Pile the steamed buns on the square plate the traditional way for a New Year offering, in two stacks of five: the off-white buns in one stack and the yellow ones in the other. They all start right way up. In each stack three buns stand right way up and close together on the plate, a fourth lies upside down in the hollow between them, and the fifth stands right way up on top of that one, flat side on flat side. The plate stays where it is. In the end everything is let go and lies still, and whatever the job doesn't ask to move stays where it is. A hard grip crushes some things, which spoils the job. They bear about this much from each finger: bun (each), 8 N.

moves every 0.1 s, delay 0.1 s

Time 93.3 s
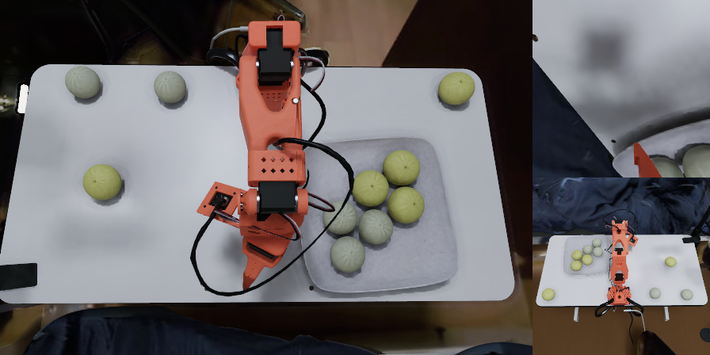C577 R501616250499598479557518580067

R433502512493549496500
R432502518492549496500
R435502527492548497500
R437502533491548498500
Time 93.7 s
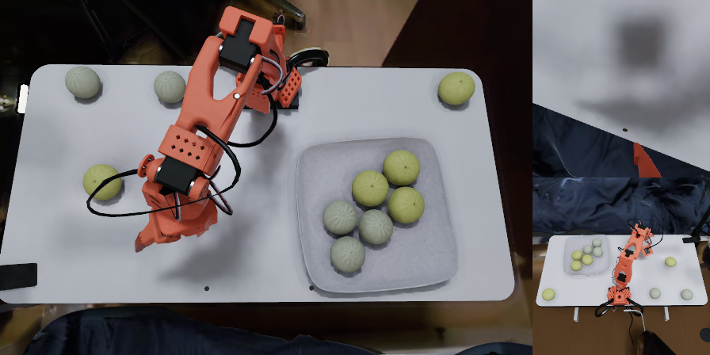C577 R473617255487595473596519520067

R442502541491547499500
R446502546491547499500
R452502552491546500500
R456502556491545501500
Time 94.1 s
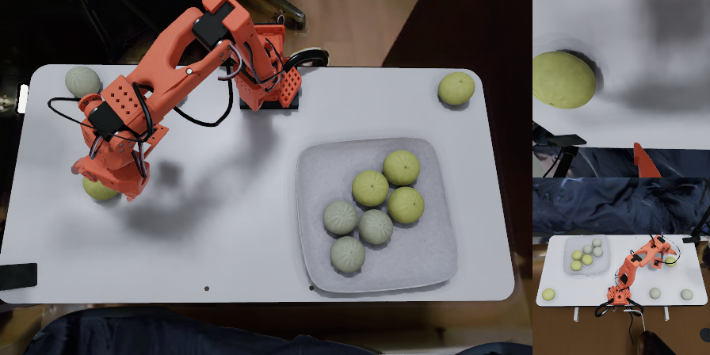C577 R449617272471592475586514452067

R464502560491545501500
R468502564490545502500
R477502565491542503500
R484502564492540503500
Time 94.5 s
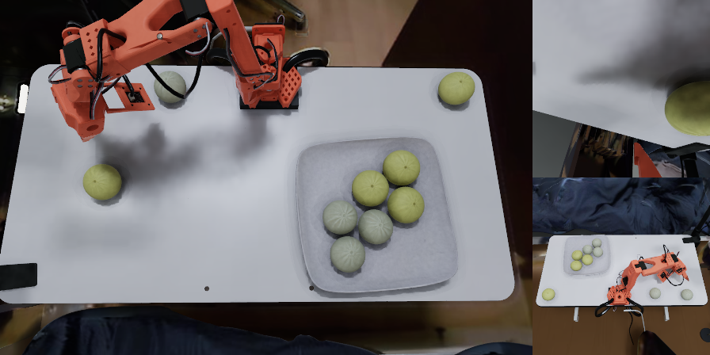C577 R434618297456589486539505408067

R491502547494529502500
R495502531496518502500
R498502513498508501500
R500502504
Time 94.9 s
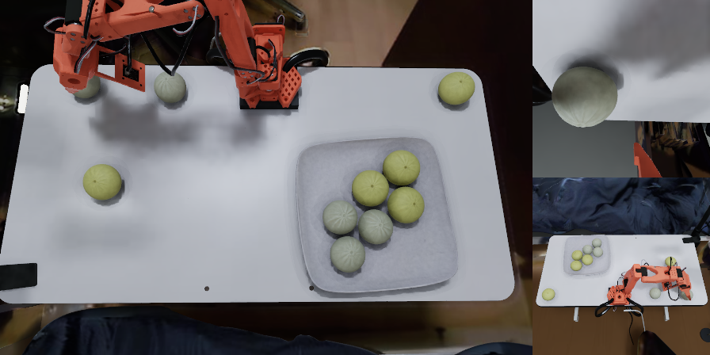C577 R430618314449586497503498400067

hold
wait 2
R500502499
hold
hold
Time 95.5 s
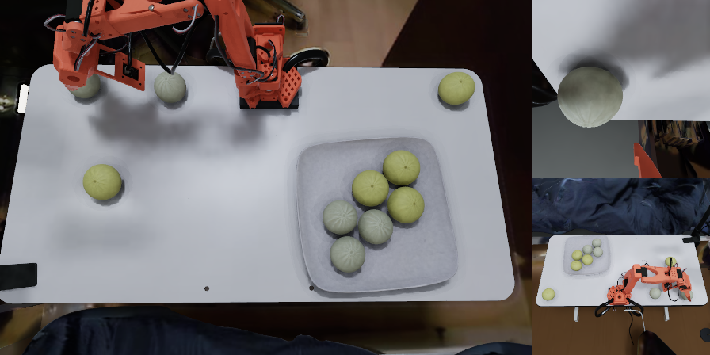C577 R430618315449586498501498400067

R499509500
R497517499
R497524499
R496525499
